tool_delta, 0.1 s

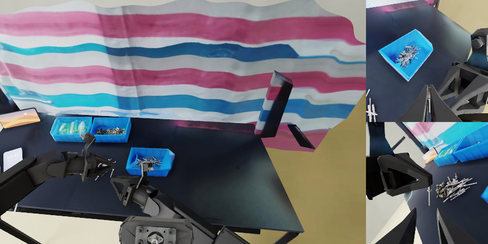R -197 788 370, -86 9 51, 42 70 58, 27. L -216 761 409, 86 47 22, 44 -45 -78, 3. Camera 883, 2 79 62, 100 -3 0

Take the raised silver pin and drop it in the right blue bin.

R506502502500501498501 L506498496501501500497
